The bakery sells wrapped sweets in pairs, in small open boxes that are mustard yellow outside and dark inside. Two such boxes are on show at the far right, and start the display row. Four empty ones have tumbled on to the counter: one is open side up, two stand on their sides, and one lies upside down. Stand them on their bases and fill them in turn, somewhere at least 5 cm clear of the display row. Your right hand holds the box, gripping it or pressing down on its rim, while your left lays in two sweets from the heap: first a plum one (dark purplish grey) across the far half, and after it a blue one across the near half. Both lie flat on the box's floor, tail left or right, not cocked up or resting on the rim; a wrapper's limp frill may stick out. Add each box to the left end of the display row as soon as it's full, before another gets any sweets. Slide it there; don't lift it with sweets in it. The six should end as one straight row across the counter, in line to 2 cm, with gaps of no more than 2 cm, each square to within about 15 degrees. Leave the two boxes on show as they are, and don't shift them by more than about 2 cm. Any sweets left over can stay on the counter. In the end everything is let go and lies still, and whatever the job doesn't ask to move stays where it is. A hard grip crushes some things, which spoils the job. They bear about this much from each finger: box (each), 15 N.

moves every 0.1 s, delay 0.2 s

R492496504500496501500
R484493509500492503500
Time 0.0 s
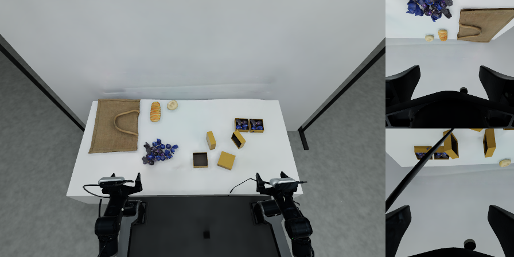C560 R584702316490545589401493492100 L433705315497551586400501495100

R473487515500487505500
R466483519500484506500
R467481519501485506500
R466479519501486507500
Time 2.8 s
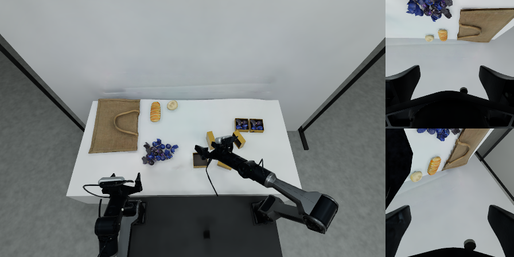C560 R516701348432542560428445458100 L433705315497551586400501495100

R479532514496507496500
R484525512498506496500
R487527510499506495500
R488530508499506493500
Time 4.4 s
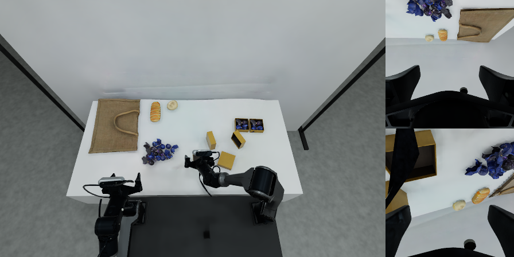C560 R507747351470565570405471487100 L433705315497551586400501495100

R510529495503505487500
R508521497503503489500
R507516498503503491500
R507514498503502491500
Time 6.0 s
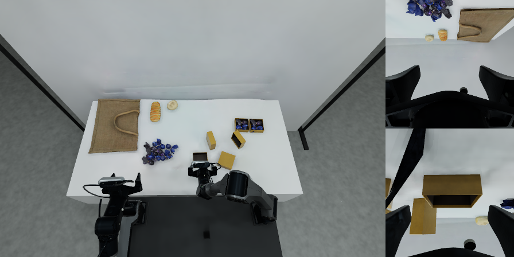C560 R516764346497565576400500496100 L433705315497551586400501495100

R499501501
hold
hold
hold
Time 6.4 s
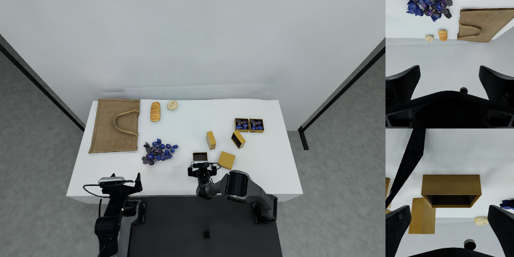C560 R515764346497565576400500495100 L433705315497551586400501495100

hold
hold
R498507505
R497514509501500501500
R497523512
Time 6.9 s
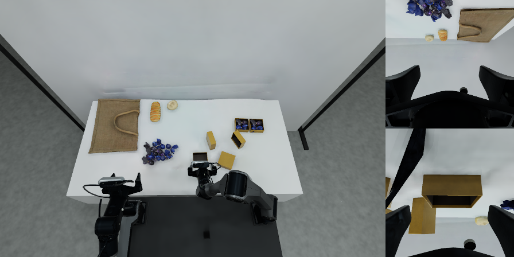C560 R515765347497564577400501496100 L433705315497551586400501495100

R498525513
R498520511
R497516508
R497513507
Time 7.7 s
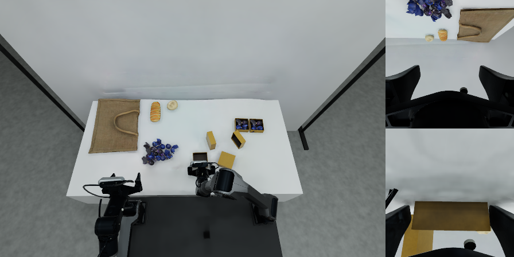C560 R515776351498564577400502496100 L433705315497551586400501495100

R499500502500499501491
hold
hold
hold
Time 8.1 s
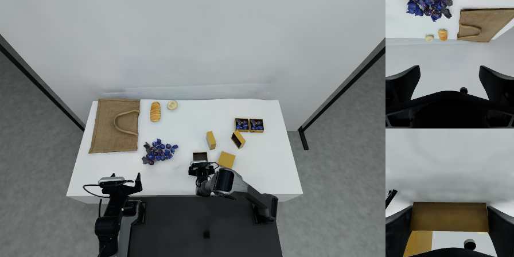C560 R514776352497563577400501495085 L433705315497551586400501495100

R500495499
R500489499
R501485499
R502482499
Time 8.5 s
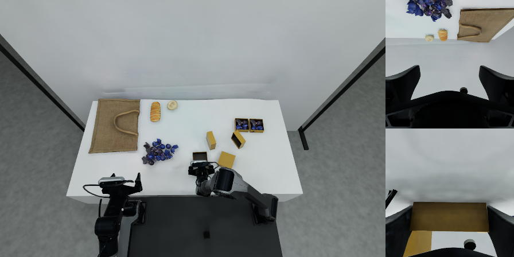C560 R514776352496563577400501495085 L433705315497551586400501495100

R503488498
R504494498
R504497498
R504498498
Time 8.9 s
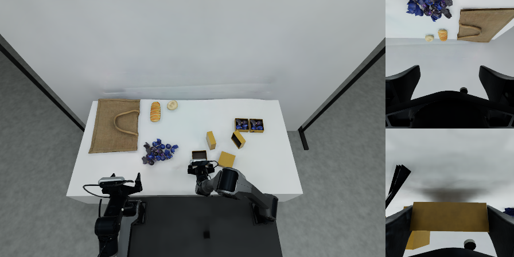C560 R513772352495563578400500494085 L433705315497551586400501495100

R503498498
R503498498
R502498499
R502499499
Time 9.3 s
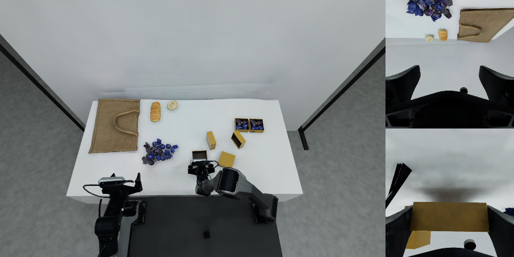C560 R514771352496563577400501494085 L433705315497551586400501495100

hold
hold
hold
hold
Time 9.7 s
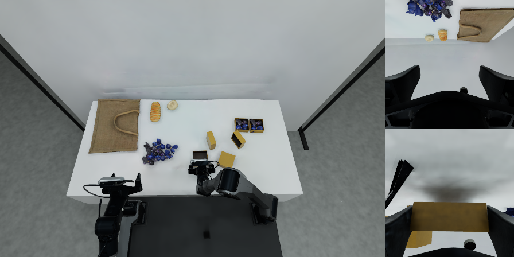C560 R514771352496563577400501495085 L433705315497551586400501495100

R498498503501497500500 L501500504497499498491
R497497506501493500500 L503501508494499495491
R495496509502486500500 L506502515489497491480
R491496510503480500500 L508501521487496487484
R489497507503477500500 L510501527486494485479
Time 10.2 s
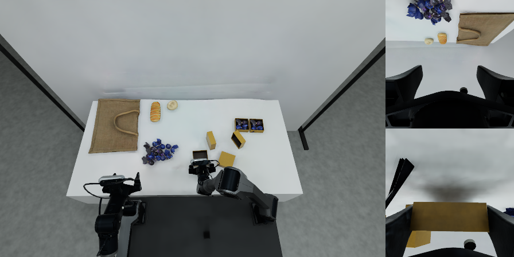C560 R515771352494563577400502491085 L433706317496556583400503494088

R487498504502475501500 L510503529485493484486
R488499500500475501500 L511506530484492484484
R488501497499475501500 L511508530484492485490
R488501496499474501500 L511512530484490486493
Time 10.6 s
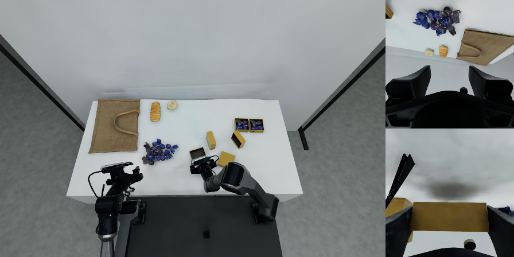C560 R513770355476562574406503467085 L436709324501571571402516485061

R488501496499474501500 L509515530484490488500
R488499496499474501500 L508518530484489489500
R487498496500475501500 L509521530484489489500
R487498495500475502500 L510524529484487489500
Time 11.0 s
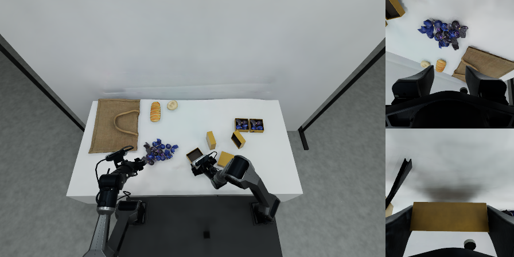C560 R511771354456564563419502442085 L438715332506583555408526471052

R487499494499475502500 L511527528483487489500
R489499494499474501500 L510530526483486490500
R490500495500474501500 L511533524483486491500
R493502497501476500500 L510536521484486492500
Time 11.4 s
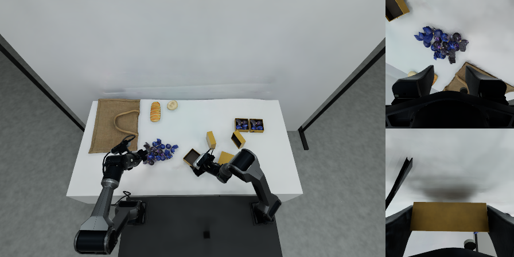C560 R508771353440564548437500422085 L441724341510592537416527453052

R496506498501478500500 L510537519484486493500
R498508498500485499500 L508525514489490495500
R498514499500491500500 L508527512489490495500
R497518499500496500500 L509531511488489496500
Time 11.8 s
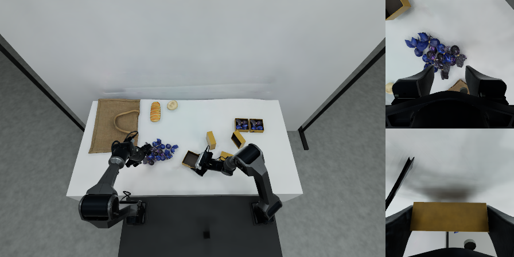C560 R507771352430564532459501409085 L443737346513597519426522436052

R497516501 L507527509490490497500
R496508503 L507529508490489497500
R496502504 L507529507489490497500
R497501503 L508530506489490497500
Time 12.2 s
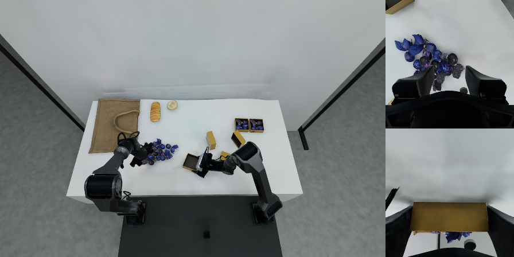C560 R507776350429565527464500407085 L444747348515599507435515426052

R497501503 L507526504491491498500
R497501503 L505521502493492499500
R497501503 L505517502494494499500
R497501503 L505514502495495499500
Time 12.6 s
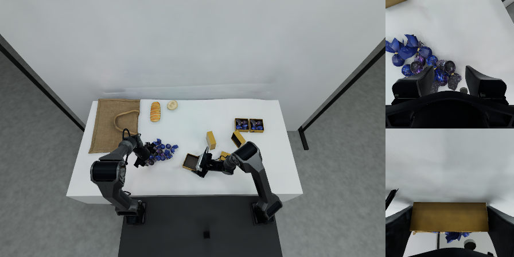C560 R507776351429565528464500407085 L446756349517599497443507418052

R499501502 L505512502496496499500
L504510502497496500500
L504510502497497500500
L504509502497497500500
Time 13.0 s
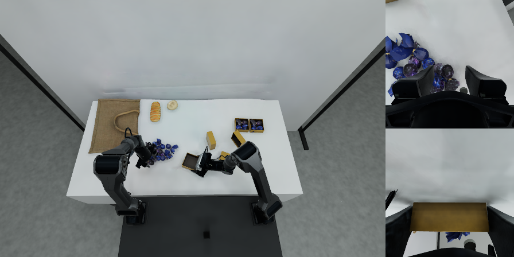C560 R506776351428564528464500407085 L446760348517598492447503415052

L504509502497497499500
L504506502498498499500
L503504502
L502502502
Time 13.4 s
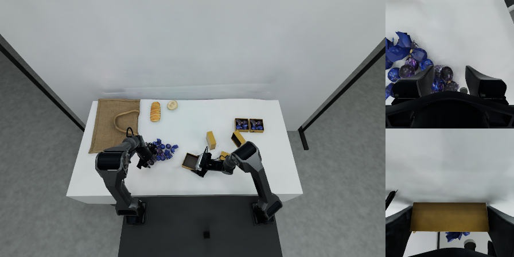C560 R506776351428564528464500407085 L447763348517598490449500414052

L502501502
L502501502
L502501502
L502501501
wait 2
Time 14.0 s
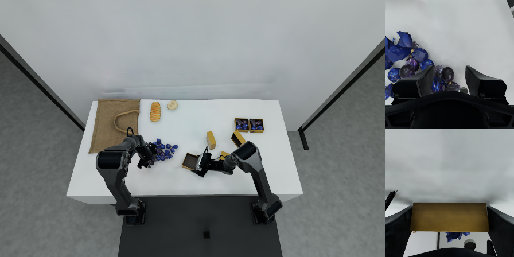C560 R506776351428564528464500407085 L447764349518598490450500413052

hold
hold
L501510501500500500482
L502520501500500500482
L501532500500500500492
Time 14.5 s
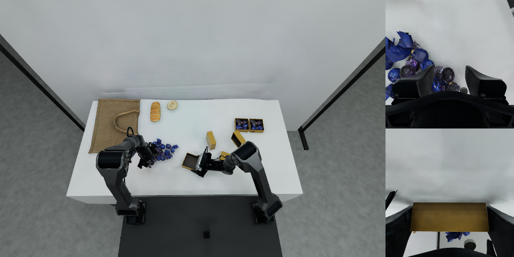C560 R506776351428564528464500407085 L447764349518598489450500413048

L500538499
L500534496
L499527494
L495515496
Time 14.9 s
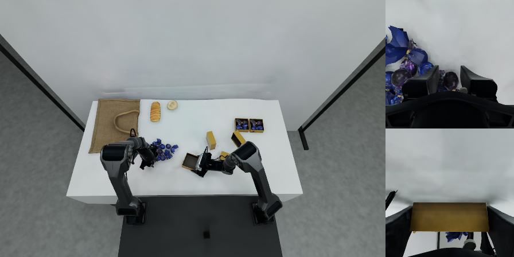C560 R506776351428564528464500407085 L448774350518598490452501413035

L492507499
L487504501
L484504503
L483503504
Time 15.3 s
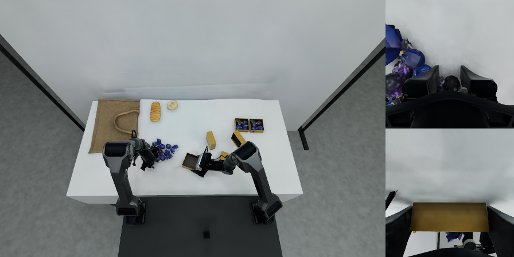C560 R506776351428564528464500407085 L447778351519598490451501413035

L484504503
L487504501499503501500
L491503499499503501500
L494504497499503501486
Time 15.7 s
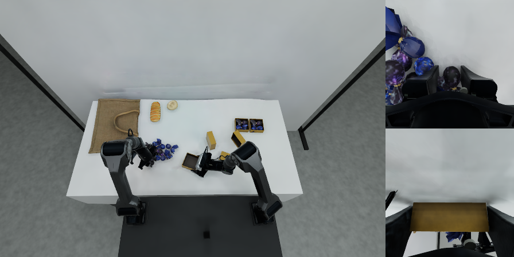C560 R506776351428564528464500407085 L444778353520598490453501412035

L495504497499502501486
L495504498500502501492
L496504498500502501494
L496503498500502501494
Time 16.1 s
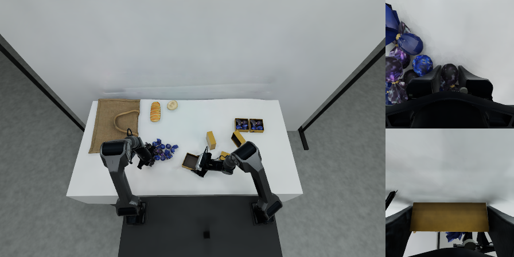C560 R506776351428564528464500407085 L443778353520597489452500412027

L496503498500502501494
L496495499500502501504
L496486499
L501469499
L507452500500501499500
L515449500500500497500
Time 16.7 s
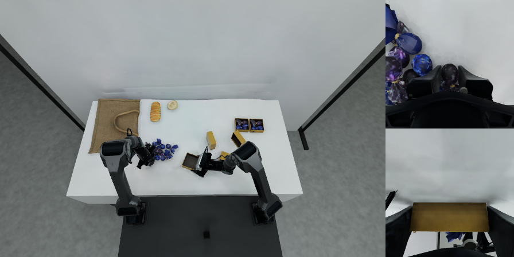C560 R506776351428564528464500407085 L442778353519598489451500413027

L520453498499501496500
L518465496499501497500
L515473495498501497500
L509483496
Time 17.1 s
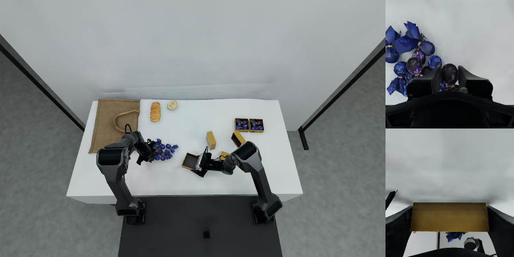C560 R506776351428564528464500407085 L445764354520597490450501413027

L505489497
L503492498
L503493498
L502495499
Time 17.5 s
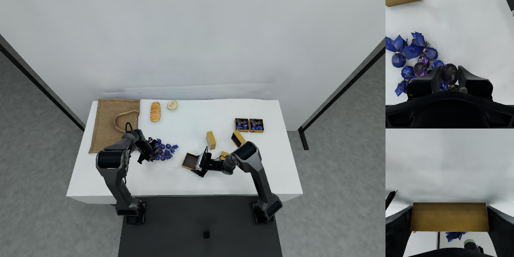C560 R506776351428564528464500407085 L449759353522597488449501414027

L501497499
hold
hold
hold
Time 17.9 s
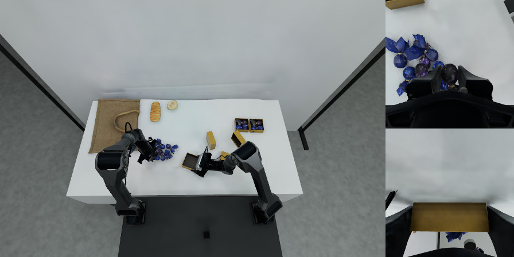C560 R506776351428564528464500407085 L449757353523597488449501414027

hold
L511502501
L522504503500500499500
L534505504501500498500
L540508504501499497500
L542510504500499497500
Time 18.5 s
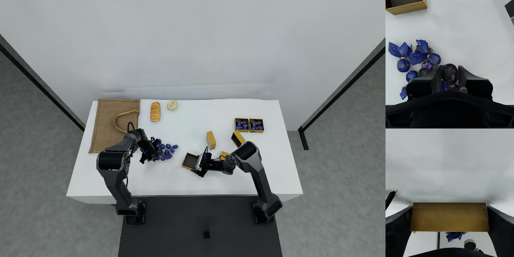C560 R506776351428564528464500407085 L452757353523597488449501414027

L543511504
L543511503500500498500
L543511503500499497500
L529509502
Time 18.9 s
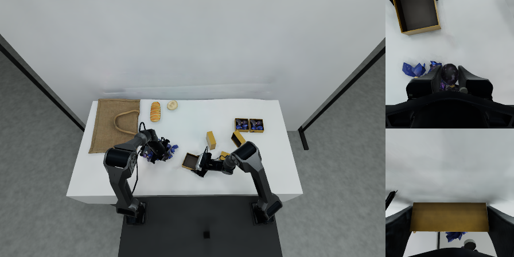C560 R506776351428564528464500407085 L468759354526596488448503414027

L529509503
L534509503500499498500
L541510504
L530508503
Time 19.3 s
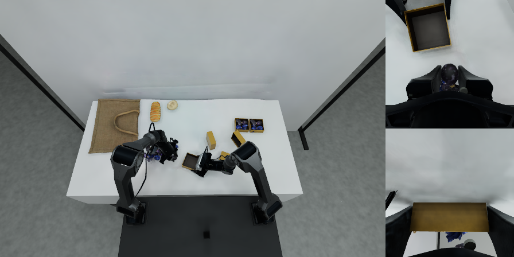C560 R506776351428564528464500407085 L479761354529595488449504414027

L530509503500500498500
L533510503
L540511503500500498500
L529509502
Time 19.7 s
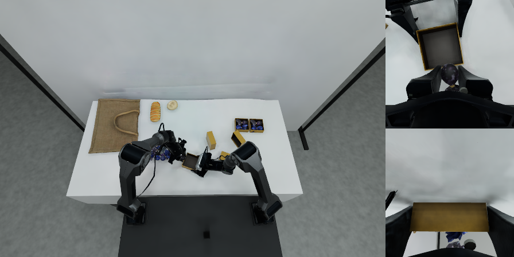C560 R506776351428564528464500407085 L491762354531594487448505415027

L526516503500499498500
L527524504
L524525504
L515527504
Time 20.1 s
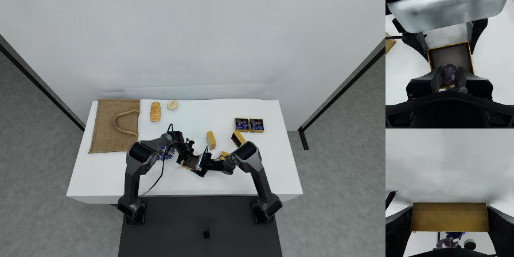C560 R506776351428564528464500407085 L501765355532594486448505415027

L506529506
L502527506
L500523506
L500514505
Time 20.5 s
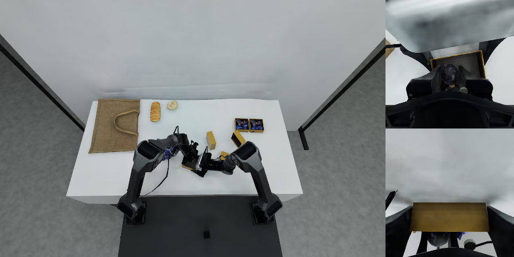C560 R506776351428564528464500407085 L506773355533593486449505414027

L500509506
L500506506502500500514
L499506506502500500506
L499506507
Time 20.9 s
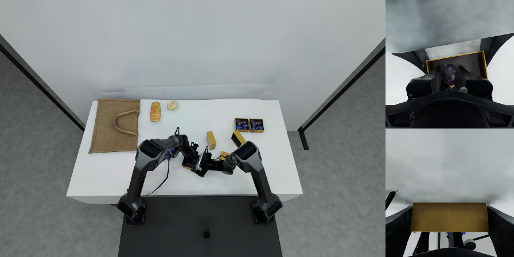C560 R506776352428564528464500407085 L507777355533593485449504414027

R498500498 L499506507
R498500498 L499505506
R499500499 L499505505
L499505505
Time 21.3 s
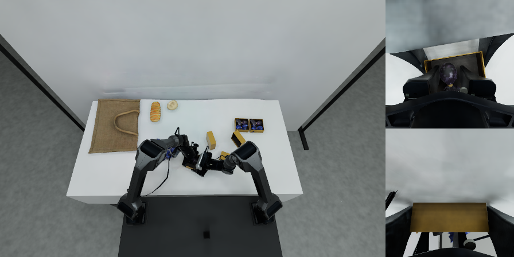C560 R507776352429564529463500407085 L507777355533593485448504415033

L498496504
L498487503
L492470503
L486453503
L477450500
L469457495
L470471490497501502500
L475481488496501502500
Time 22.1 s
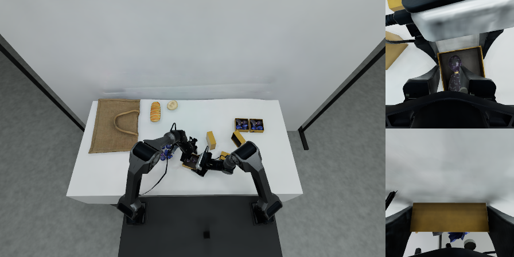C560 R506776352428564529463500407085 L504763359535593490449510414033

L484490488497501502500
L490495488497501502500
L493498489497502502500
L494498490497502501500
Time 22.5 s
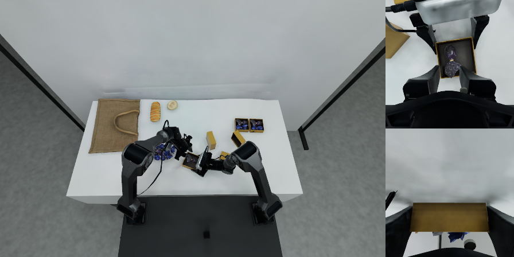C560 R506776352428564529463500407085 L498757359535593490451509414033

L494498490497502501500
L494498490497502501500
L496499492
L497499495
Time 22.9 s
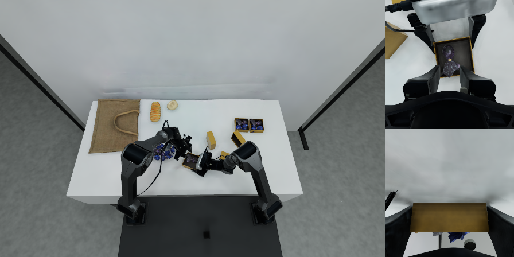C560 R506776352428564529463500407085 L497757358534593490450509414033

L498499498
hold
hold
hold
